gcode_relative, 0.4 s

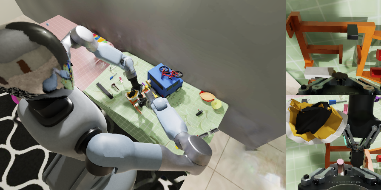R 429 43 97, 12 69 -71, 98 -18 -1, 11. L 464 40 57, -18 -65 -74, 98 -21 -5, 0. Camera -15 -393 1122, 41 36 -84, 67 -75 0

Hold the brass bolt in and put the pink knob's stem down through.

T1 G91 G1 X-2.7 Y-0.6 Z8.0 A1.9 B-1.0 C0.2 S0.0
